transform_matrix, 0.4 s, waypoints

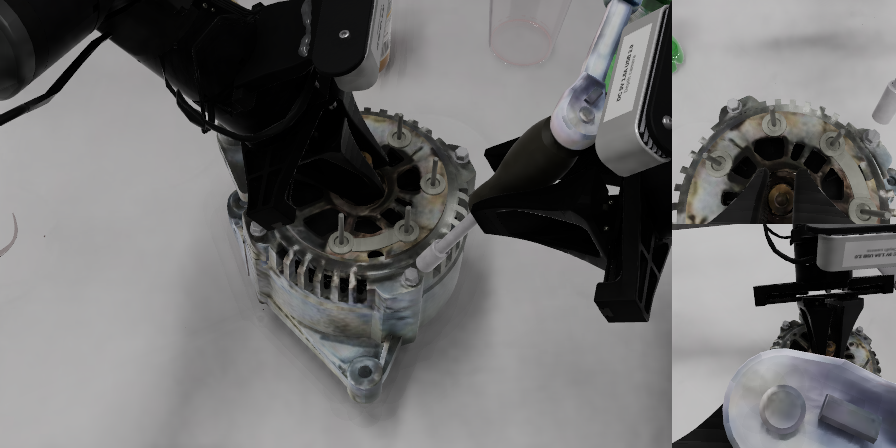R 318 -80 243, 23 83 -51, 97 -25 3, 25. L 394 -7 149, -5 -61 -79, -100 10 -1, 14. Camera 3 -2 703, 54 2 -84, 2 -100 -1
right matrix: 0.108 0.967 0.232 0.318 0.496 -0.255 0.830 -0.080 0.861 0.026 -0.507 0.243; gripper: 0.025
left matrix: -0.084 -0.995 -0.051 0.394 -0.784 0.098 -0.613 -0.007 0.615 -0.011 -0.789 0.149; gripper: 0.014

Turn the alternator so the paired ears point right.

right matrix: 0.116 0.963 0.243 0.317 0.494 -0.268 0.827 -0.079 0.862 0.024 -0.507 0.232; gripper: 0.000
left matrix: -0.082 -0.995 -0.054 0.392 -0.783 0.098 -0.614 -0.008 0.617 -0.008 -0.787 0.151; gripper: 0.000
